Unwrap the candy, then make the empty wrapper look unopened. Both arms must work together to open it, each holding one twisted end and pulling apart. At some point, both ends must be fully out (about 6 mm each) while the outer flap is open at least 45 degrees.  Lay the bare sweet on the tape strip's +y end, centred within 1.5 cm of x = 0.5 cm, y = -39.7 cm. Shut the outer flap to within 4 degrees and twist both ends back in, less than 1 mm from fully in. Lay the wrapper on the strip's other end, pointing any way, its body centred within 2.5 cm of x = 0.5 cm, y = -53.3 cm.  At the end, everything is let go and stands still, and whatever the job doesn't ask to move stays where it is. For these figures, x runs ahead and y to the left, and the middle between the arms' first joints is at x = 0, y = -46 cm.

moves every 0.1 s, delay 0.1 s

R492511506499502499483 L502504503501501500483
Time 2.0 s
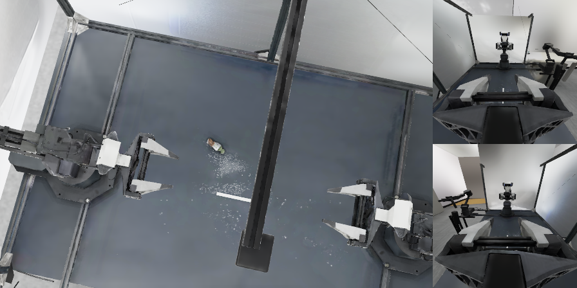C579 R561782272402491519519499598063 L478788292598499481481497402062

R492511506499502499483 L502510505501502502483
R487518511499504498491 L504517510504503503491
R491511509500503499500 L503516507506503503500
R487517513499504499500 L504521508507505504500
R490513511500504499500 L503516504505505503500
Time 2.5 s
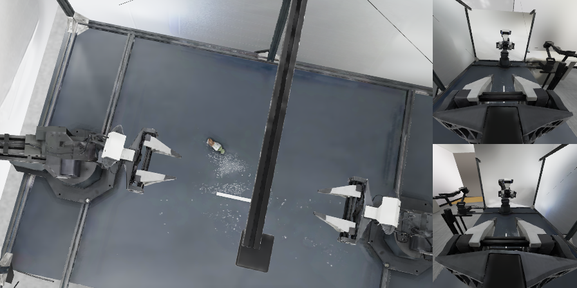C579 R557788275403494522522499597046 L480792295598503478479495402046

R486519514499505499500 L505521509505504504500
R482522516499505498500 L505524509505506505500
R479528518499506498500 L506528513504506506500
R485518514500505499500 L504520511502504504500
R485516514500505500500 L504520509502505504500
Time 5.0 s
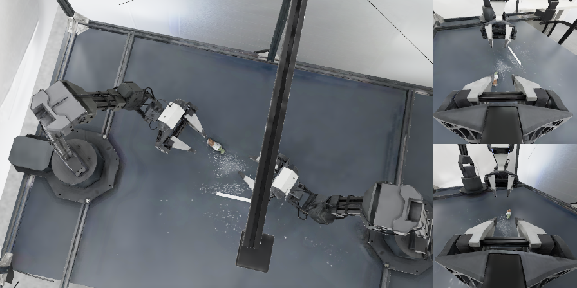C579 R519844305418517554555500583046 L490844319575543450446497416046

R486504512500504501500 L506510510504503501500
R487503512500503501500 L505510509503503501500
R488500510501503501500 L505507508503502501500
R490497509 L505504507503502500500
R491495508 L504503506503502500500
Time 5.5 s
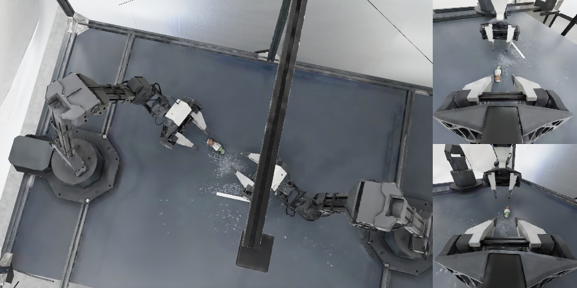C579 R515850309421520558559499581046 L492849322571547448442497418046

R493494507500501502500 L503502505
R493493507 L503501506
R492492507501502502500 L504501506502501500500
R493492507501502502500 L504501505
R494490506501501503500 L504499505
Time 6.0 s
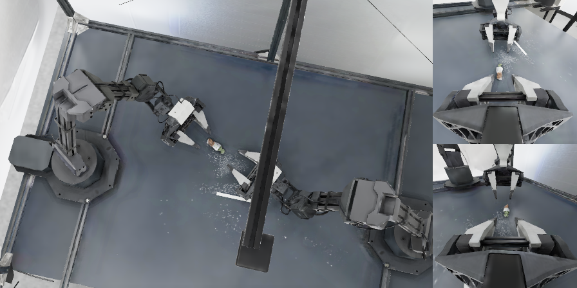C579 R513854311422521560561499579046 L492853324569549447440496420046

R494488503501500503500 L503497503
R495486503501500503500 L502495503
R496486503501500503500 L502495502
R497486502501500503500 L502495502
R496485503501500503500 L502495502
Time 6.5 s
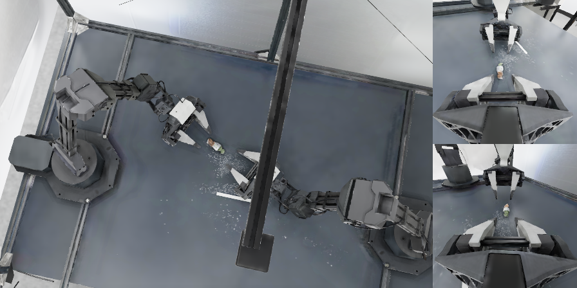C579 R512855311423521560561499579046 L493854324568550446440496420046

R497487503501500503500 L502495502
R497487502501500503500 L502495502
R498489501 L502495502
R498492500 L502496501
R499496500 L501498501
R500498500
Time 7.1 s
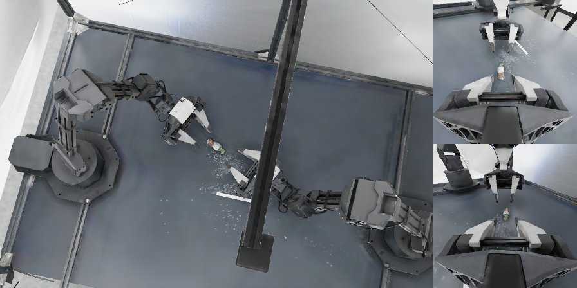C579 R511852312422519560561500579046 L493853325569549447440498420046

hold
hold
hold
hold
hold
R498499501500501500488 L503505500501501500481
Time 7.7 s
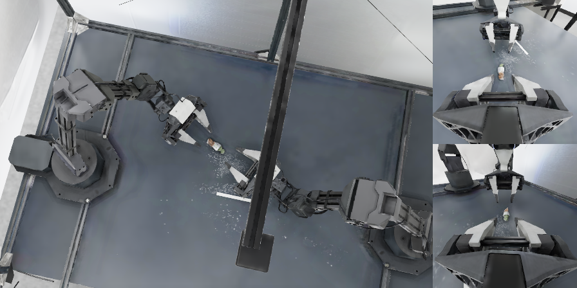C579 R511851312422519560561500579046 L493852325569549447440498420046

R496499502500501500488 L505510499500501500481
R494498501500501500493 L506512498500501501490
R495500500 L505514496
R495501499 L504513495
R496501499 L503512494
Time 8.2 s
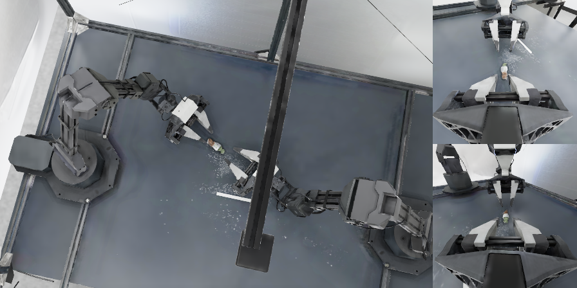C579 R510850313423518561562500578034 L495855327570550449441500420028

R497501499 L502512494
R498503498 L502512493
R499503498 L501512493498502501500
R499503498 L500509493
R499502498 L499506493
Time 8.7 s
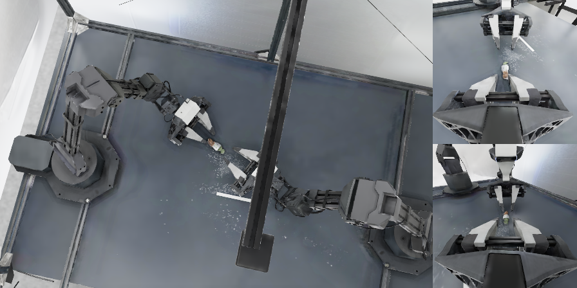C579 R509850314423518561562500578034 L497858326570550448440500420028

R499502498 L499504493
R499502498 L499504494
R499502499 L499504494
R499502498 L499504494
R500502498 L499503495
R501503499 L500502496
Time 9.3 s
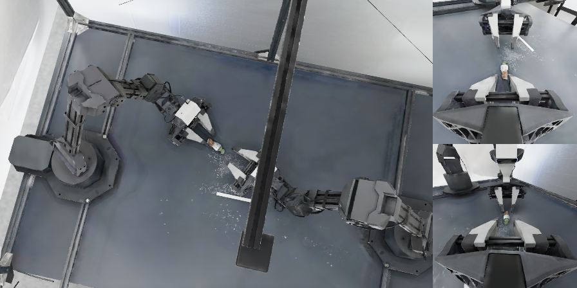C579 R509850313423518561562500578034 L497859326569549447440499420028

R501502500 L500501498
R501502500
hold
R501502500
R501502500
R501502500 L499500500500500500472
L500500500500500500472
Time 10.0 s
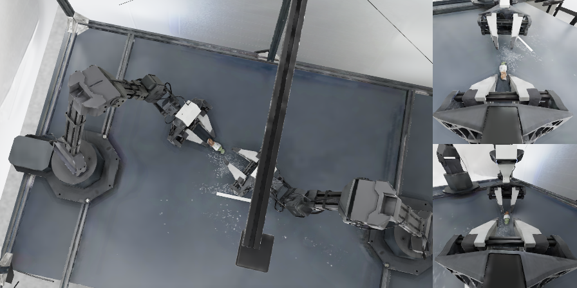C579 R509850313423518561562500578034 L497859325569549447439499421021

L500500500500500500485
L500500501500500500495
L500500500500500500495
L500501500500500500495
R497501501500502500500 L500495500
R495500504500504500500 L500490500
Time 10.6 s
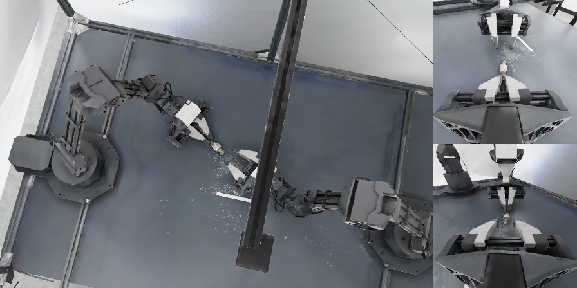C579 R509850313423518561562500578034 L497859325569549446439499421005

R492499504500504500500 L500487500
R494498503 L500488501
R495498502 L500488501
R495498503500502501500 L500488500
R494497503 L501486500
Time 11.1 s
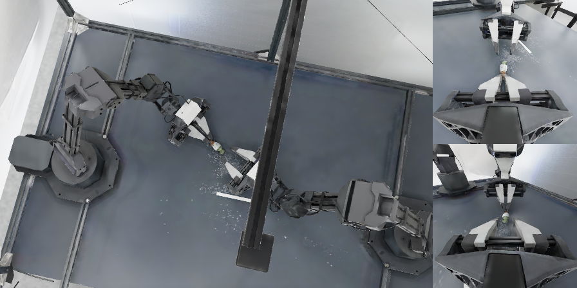C579 R507851314426519565566499575034 L496856325568550446439498421005

R494498503500502501500 L500487500
R494497503500503501500 L500487500
R495497502 L500490500
R496498501 L500493500
R498498500 L499495500
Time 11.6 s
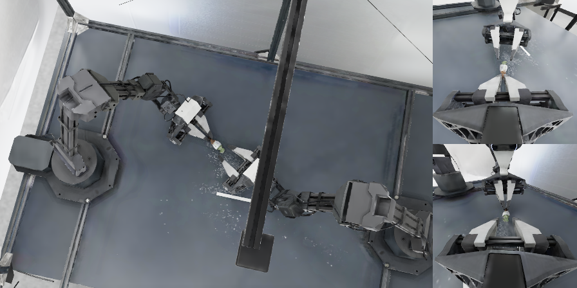C579 R506851315428519567568499573034 L497853325568550446439498421005

R498498500 L500495499
R498497500 L500495500
R498497500 L500495500
R498498500 L499497499
R499498501
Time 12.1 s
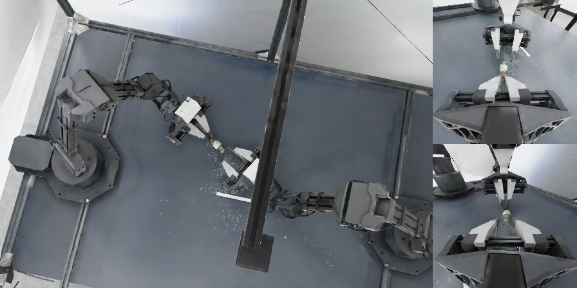C579 R506851315428519567568499573034 L497852325568549446439499421005

R498498500
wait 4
R499500500
R499502500
R500502499
R500503500
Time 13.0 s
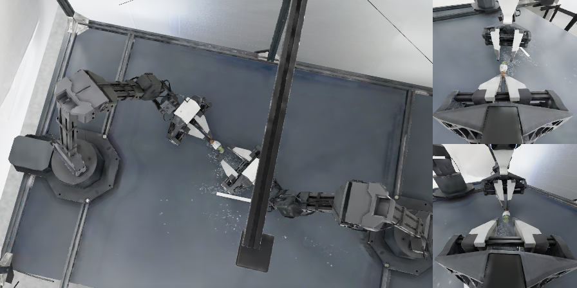C579 R505850316428518567568500573034 L496852325568549446439499421005

hold
hold
R501501500500500499466
R501501500500500499466
R500500500500500500480
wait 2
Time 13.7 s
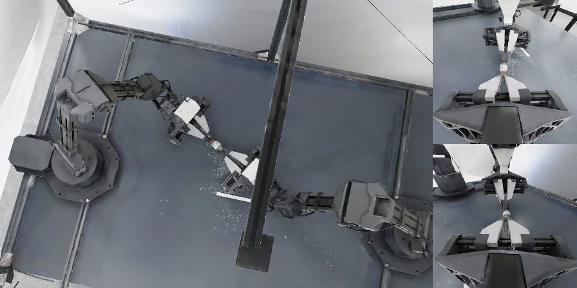C579 R505850315428518567568499573005 L496852325568549446439499421005

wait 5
R501500499
L500500501
R501500499 L499500502
R501499498 L499500502
R502500498
R502501497 L499500502
R503501497 L498500503
R503501497 L497501503
R504501497 L497501504
R504501497 L497501505
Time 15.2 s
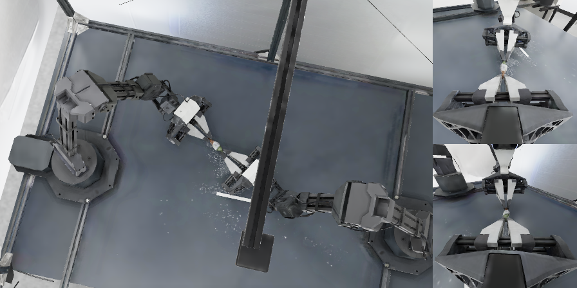C579 R505850315428517567568499573005 L496851324568549446438498421005

R504500497 L496501506
R505500497 L496501508
R504499498 L496501508
R504500498 L497501507
R503499498 L498501507
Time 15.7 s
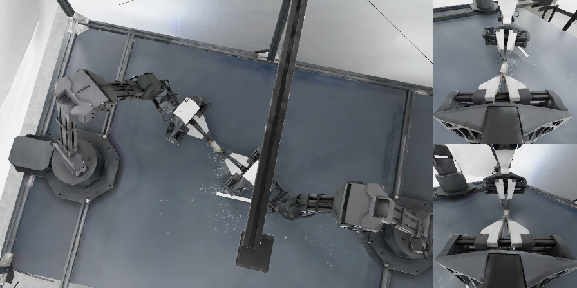C579 R505850314428517567568499573005 L496851324568549445438498422005

R503499499 L498501506
R502499499 L498501504
R501499499 L499500502
L500500502
L500500502
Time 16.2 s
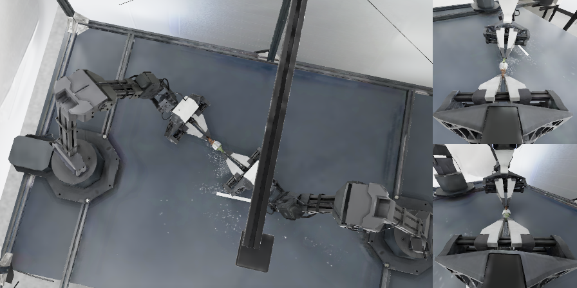C579 R506850314428518567568499573005 L495852325568549446438498421005

L500501503
L499501502
hold
L500501502
L500501502
L500501502
hold
R500500499500499500528
R500500499500499500528 L499501501
R499498500500500500520
R499497503 L502501493
R499497504 L502500493
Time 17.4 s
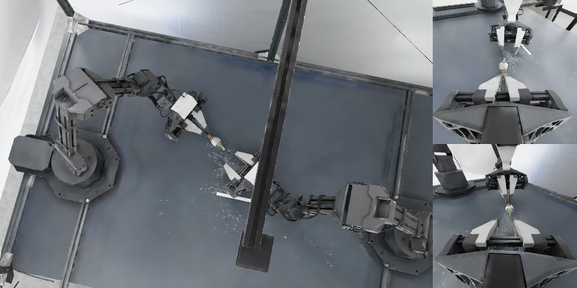C579 R507851313428520567568499574032 L495852328569549448441499420005

R499496504 L501501493
R499496503 L501500496
R497495504495501495500 L500507498499500504495
R495493506489502489500 L500514500499500508495
R494494508485503485500 L500519500498500510495
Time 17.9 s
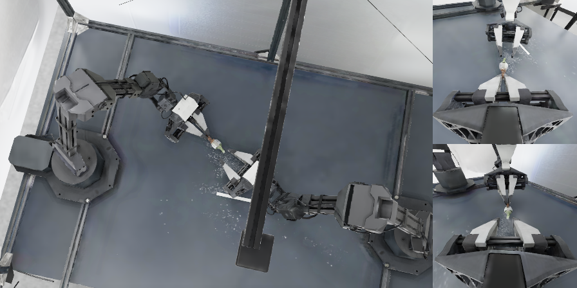C579 R506851313429525566568498573032 L495853326567551446439497421005

R494497510484503485500 L501520501498500510495
R496499508488503491500 L501513501499500507495
R494501508491502495500 L501507501500500503495
R493502511493502496500 L501503500
R493503511494501496500 L501502501
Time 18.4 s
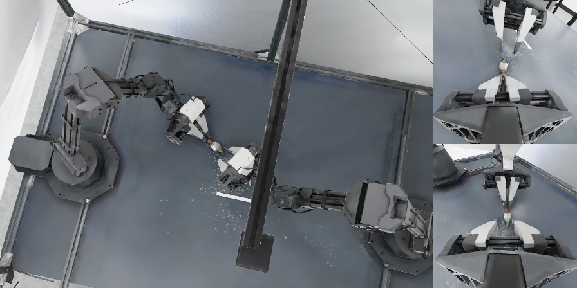C579 R504851315437547562569498572032 L494859326562557445440489421005

R495506511495502496500 L501502501
R495507509495501496500 L502502501
R495510508495501496500 L501502501
R496512508495501496500
R497512508495501496500
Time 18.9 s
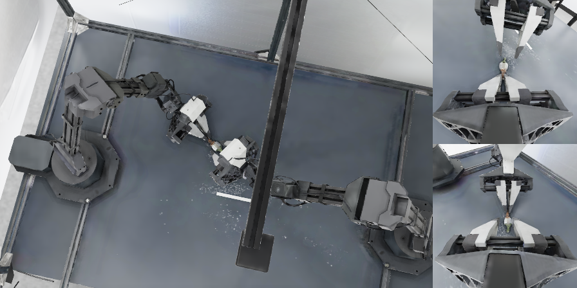C579 R501850318440555558569499572032 L495859326562556445440489421005

R499511506496501498500
R500510504498501499500
R500510503
R500509502
R500510502
